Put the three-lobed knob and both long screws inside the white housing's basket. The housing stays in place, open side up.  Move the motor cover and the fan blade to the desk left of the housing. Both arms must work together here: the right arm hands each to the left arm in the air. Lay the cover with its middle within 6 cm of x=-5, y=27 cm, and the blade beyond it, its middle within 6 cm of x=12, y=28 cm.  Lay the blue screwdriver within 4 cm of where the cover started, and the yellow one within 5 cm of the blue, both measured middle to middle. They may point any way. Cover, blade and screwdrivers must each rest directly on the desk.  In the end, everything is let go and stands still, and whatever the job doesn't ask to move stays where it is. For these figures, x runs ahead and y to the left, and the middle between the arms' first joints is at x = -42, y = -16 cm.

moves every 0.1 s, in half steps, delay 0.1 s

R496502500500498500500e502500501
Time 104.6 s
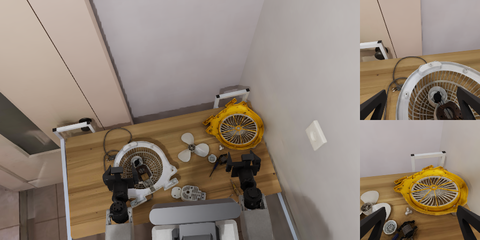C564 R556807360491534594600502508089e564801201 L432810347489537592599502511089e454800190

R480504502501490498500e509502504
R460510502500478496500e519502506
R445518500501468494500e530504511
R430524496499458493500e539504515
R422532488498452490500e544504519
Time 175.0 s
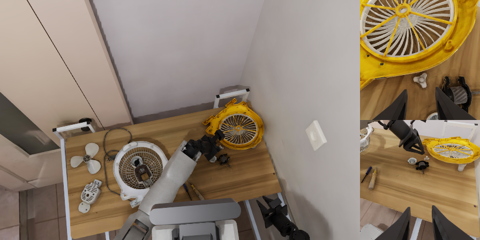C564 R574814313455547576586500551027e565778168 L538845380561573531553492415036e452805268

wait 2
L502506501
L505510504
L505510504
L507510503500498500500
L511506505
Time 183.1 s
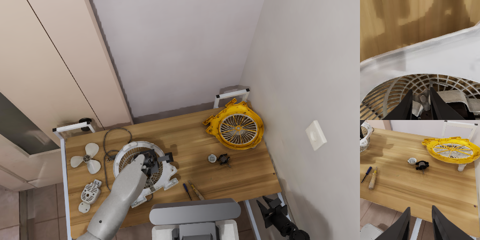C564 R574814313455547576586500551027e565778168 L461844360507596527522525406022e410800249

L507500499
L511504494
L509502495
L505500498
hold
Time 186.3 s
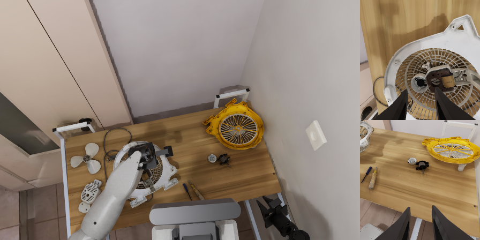C564 R574814313455547576586500551027e565778168 L462814357508596527522524405034e406798254

hold
hold
hold
hold
hold
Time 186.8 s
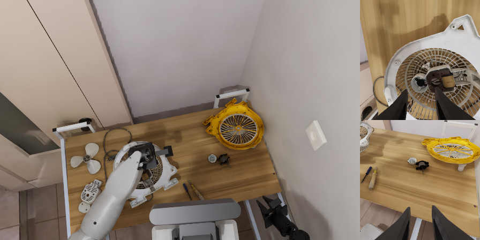C564 R574814313455547576586500551027e565778168 L462814357508596527522524405034e406798254

done
